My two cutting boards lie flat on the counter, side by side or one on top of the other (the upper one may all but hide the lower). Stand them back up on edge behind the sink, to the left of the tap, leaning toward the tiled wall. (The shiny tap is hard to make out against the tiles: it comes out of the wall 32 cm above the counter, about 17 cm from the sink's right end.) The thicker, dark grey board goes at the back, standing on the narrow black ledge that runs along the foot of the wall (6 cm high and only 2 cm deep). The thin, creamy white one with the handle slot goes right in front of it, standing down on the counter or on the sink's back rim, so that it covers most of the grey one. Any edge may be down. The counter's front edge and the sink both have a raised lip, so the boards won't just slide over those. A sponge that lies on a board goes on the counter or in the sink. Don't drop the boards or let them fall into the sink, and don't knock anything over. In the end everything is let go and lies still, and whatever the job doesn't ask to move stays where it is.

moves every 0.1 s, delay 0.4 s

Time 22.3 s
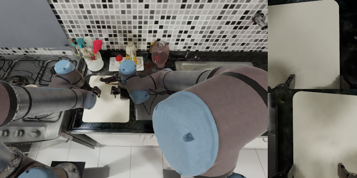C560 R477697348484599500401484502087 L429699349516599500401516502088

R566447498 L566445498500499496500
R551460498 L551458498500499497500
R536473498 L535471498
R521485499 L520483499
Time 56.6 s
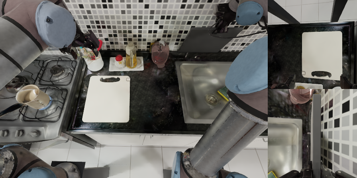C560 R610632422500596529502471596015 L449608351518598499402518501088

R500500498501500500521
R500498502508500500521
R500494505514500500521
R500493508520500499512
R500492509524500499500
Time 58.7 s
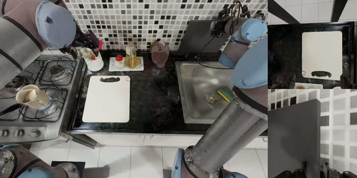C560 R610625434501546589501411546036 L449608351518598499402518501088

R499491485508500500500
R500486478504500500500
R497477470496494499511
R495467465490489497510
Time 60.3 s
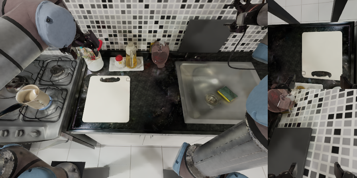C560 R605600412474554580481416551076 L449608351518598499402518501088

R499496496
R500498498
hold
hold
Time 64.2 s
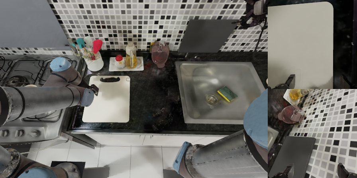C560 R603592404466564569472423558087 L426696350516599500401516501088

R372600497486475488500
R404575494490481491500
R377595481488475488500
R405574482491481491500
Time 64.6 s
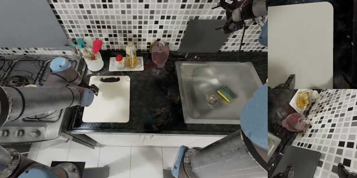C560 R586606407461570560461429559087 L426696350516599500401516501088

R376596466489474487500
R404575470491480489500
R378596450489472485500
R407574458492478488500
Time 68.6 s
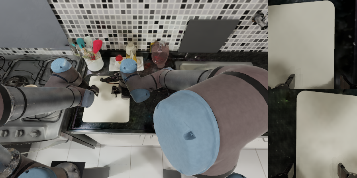C560 R478698348484599499401484500087 L427698350517599500401517501088

R502503499 L501505498
R502503499 L501505498
R502503499 L500506498499501501500
R502503499 L500506498
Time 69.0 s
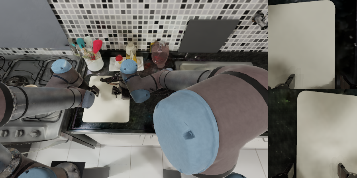C560 R478699348484599499401484500087 L427699350517599500401517501088

R502503499 L500506497
R501503500 L500505498
R501503500 L500504498
R501503501 L500504498
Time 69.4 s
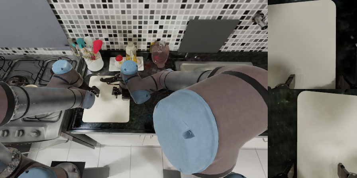C560 R479699348484599499401484501087 L427700349516599500401516501088

R500503501 L500503499
R500503501 L500503499
R500504501 L500504499
R500504501 L500504499
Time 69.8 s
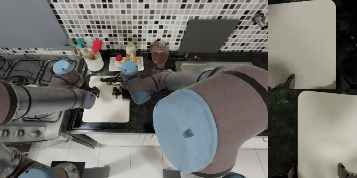C560 R479700347484599499401484501087 L427700349516599500401516501088

R500503501 L500503499
R500502500 L500502499
hold
hold
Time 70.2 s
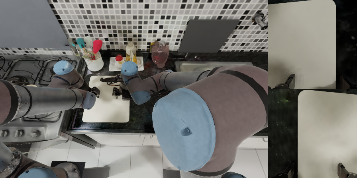C560 R479701347485599499401485501087 L428701349516599500401516501088

hold
L500501500
hold
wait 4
L500501500
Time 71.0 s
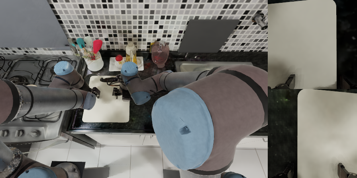C560 R479701347484599499401484501087 L428702349516599499401516501088

L500502500
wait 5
R500500500 L500500499
R499500500 L501500499
R498499500 L502500499
R497499500 L503499499
R496499500 L504499499
R495499500 L505499499
R496499501 L504499499
R496499501 L504499499
R496499501 L504499500
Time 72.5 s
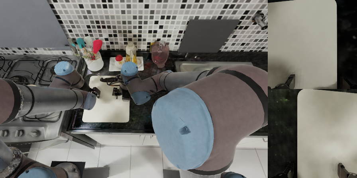C560 R479701347485599499401485501087 L428702349516599500401516501088

R496499501 L504499500
R495499500 L504499500
R496499500 L503499500
R497499500 L502499500
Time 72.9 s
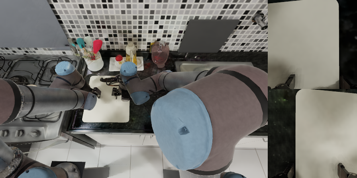C560 R478701347485599499401485501087 L429702349516599499401516501088

R498499501 L502499500
hold
hold
hold
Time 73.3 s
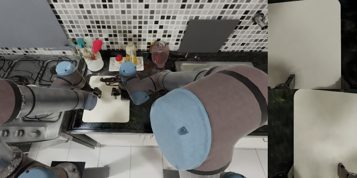C560 R477701347485599499401485501087 L430702349516599499401516501088

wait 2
R498499500
R497499500 L502499500
R498493500 L502494500
R498488500 L502488500
R498488500 L502488500
R497488501 L502490501
R497492501 L502493501
R497494501 L502496501
R498496501 L502497501
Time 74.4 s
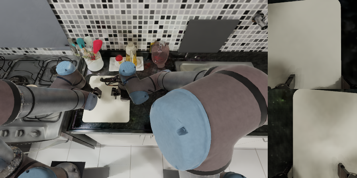C560 R477701347485599499401485501087 L430701348515599499401515501088

R498496501 L502498501
R498496501 L502498501
R498496501 L502498501
R503497501 L508498502
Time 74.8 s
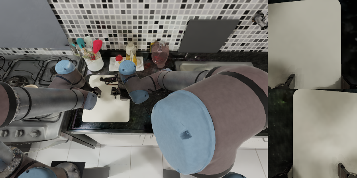C560 R477699347485599499401485501087 L430700348515599499401515501088

R509497502 L514498502
R515497502 L520498502
R516497502 L521498502
R518497502 L523499502
R519497502 L524499502
R521497502 L526499503
R519497502 L524499502
R519497501 L524499502
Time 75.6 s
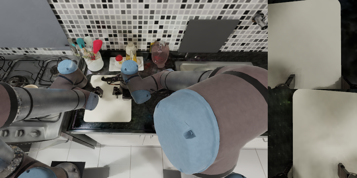C560 R480699347485599499401485501087 L433699348515599499401515501088

R520497501 L525499502
R521497501 L526499503
R519497501 L524499503
R519497502 L524499503
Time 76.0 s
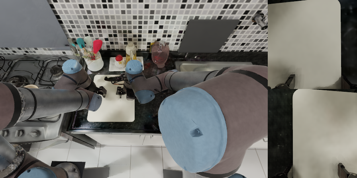C560 R486699348485599499401485501087 L438699349515599499401515501088

R520497502 L524499502
R521497502 L526499502
R519497502 L524500502
R519497502 L524500502
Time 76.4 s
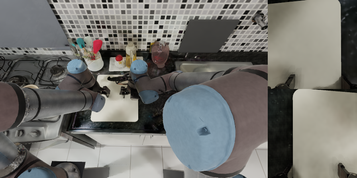C560 R491699348485599499401485501087 L443699349515599499401515501088

R520497502 L525500502
R521497502 L526499502
R519498501 L524499502
R519498501 L524499502
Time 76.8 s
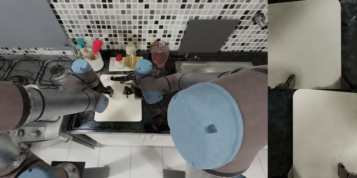C560 R496699348485599499401485501087 L449699349515599499401515501088

R520498501 L525499502
R521498501 L526499502
R519497501 L524499502
R519497502 L524499502
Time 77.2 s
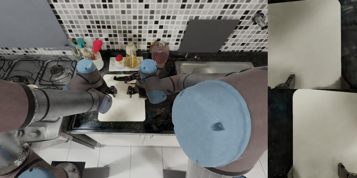C560 R501699349485599499401485501087 L454699350515599499401515501088

R519497502 L524499502
R521498502 L525499502
R519498501 L524499502
R520498501 L524499502
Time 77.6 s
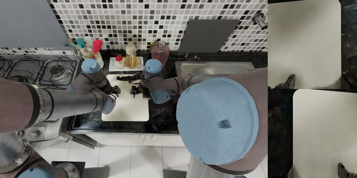C560 R507699349485599499401485501087 L459699350515599499401515501088

R520498501 L525499502
R521498501 L526499502
R519498501 L524500502
R519498502 L524500502
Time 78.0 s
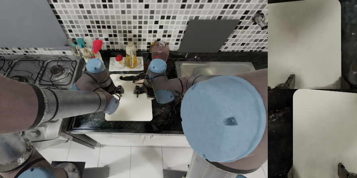C560 R512699349485599499401485501087 L464699350515599499401515501088

R520498502 L525499502
R521498502 L526499502
R519498501 L524499501
R519498501 L524499501
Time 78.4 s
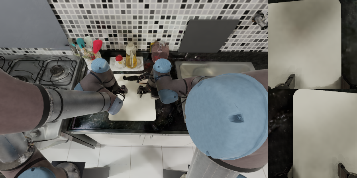C560 R517699349485599499401485501087 L470699351515599499401515501088

R520498501 L525499501
R521498502 L526499501
R519498502 L524499502
R519498502 L525499502
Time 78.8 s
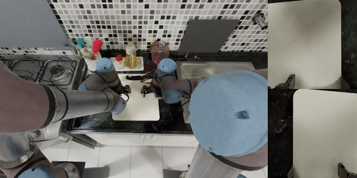C560 R522699350485599499401485501087 L475699351515599499401515501088

R520498501 L525499502
R521498501 L526499502
R519498500 L524499501
R519498501 L525499501
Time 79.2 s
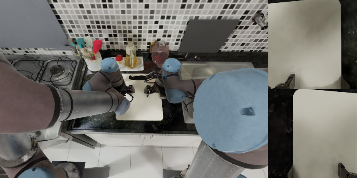C560 R528699350485599499401485501087 L480699351515599499401515501088

R520498501 L525499501
R521498501 L526499501
R519498501 L524499501
R519498501 L525499502
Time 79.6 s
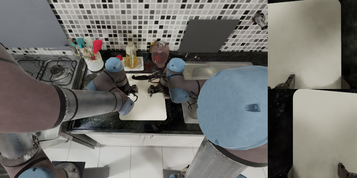C560 R533699350485599499401485501087 L486699351515599499401515501088

R520498501 L525499502
R521499501 L526499502
R519499500 L524499502
R520499500 L525499501
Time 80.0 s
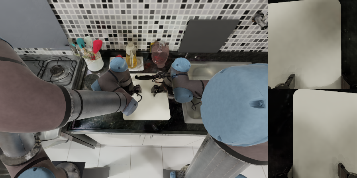C560 R538699350485599499401485501087 L491699351515599499401515501088

R520499500 L525499501
R521499501 L527499501
R519499501 L525499501
R520498501 L525499502
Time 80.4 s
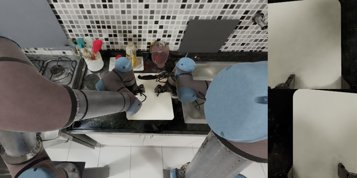C560 R543699351485599499401485501087 L496700352515599499401515501088

R520498501 L526499502
R521498500 L527499502
R519499500 L525499501
R520499500 L525499501
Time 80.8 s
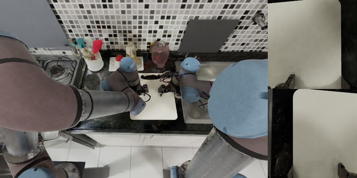C560 R549699351485599499401485501087 L501700352515599499401515501088

R520499500 L525498501
R521499500 L527498501
R519499500 L525498501
R520499501 L525499502
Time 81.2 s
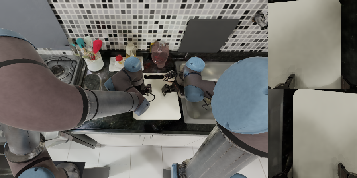C560 R554699351485599499401485501087 L506700352515599499401515501088

R520499501 L526499502
R521499501 L527499502
R519499500 L525499501
R520499501 L525498501
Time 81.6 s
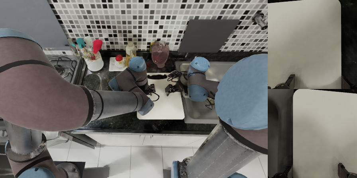C560 R559699351485599499401485501087 L512700353515599499401515501088

R520499501 L525498501
R520499501 L526498501
R519499501 L525498501
R518499501 L524499501
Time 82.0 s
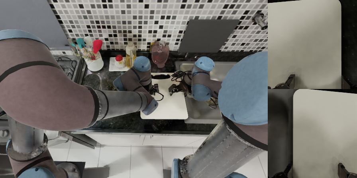C560 R564699352485599499401485501087 L517700353515599499401515501088

R517498501 L522499501
R516498501 L521499501
R514499501 L520499501
R513499501 L518498501
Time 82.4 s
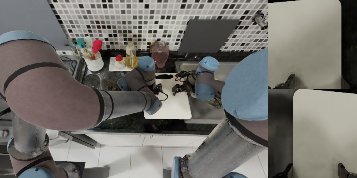C560 R570699352485599499401485501087 L522700353515599499401515501088

R511499501 L517498501
R509499500 L514498500
R508500500 L513499500
R507500500 L512500500
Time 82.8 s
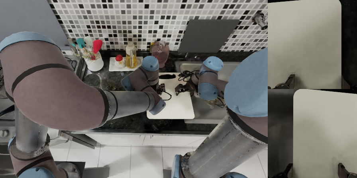C560 R574699352485599499401485501087 L526700353515599499401515501088

R506500500 L511500500
R505501500 L511500500
R505501500 L510500501
R504501500 L510500501
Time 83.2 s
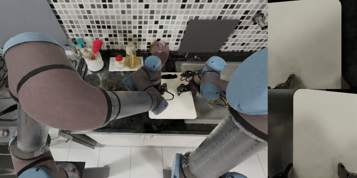C560 R577699352485599499401485501087 L529700354515599499401515501088

R504501500 L509500501
R504501501 L509500500
R503501501 L508500500
R503501500 L508500500
